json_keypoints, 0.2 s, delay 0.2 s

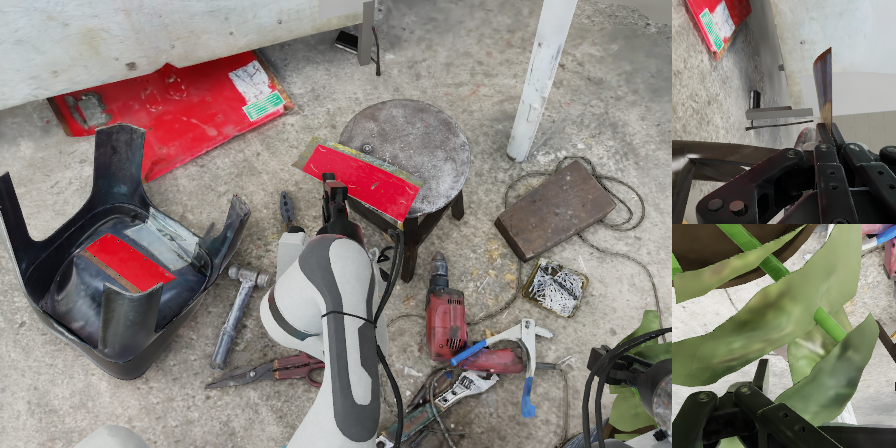R 347 -366 408, 50 0 -87, 2 100 1, 87. L 578 101 292, 91 35 -23, 27 -6 96, 3. Camera 82 -26 1226, 41 9 -91, 22 -97 0
{"right": {"points": [287.3, -365.7, 512.1, 345.7, -419.4, 407.3, 347.8, -312.3, 408.3]}, "left": {"points": [469.0, 58.6, 319.2, 580.9, 100.3, 303.1, 574.7, 101.7, 280.5]}}

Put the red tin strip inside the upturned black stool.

{"right": {"points": [287.6, -348.0, 522.4, 346.6, -388.1, 417.6, 346.8, -306.4, 418.3]}, "left": {"points": [467.3, 62.6, 331.0, 578.8, 104.4, 313.4, 573.5, 105.6, 293.9]}}
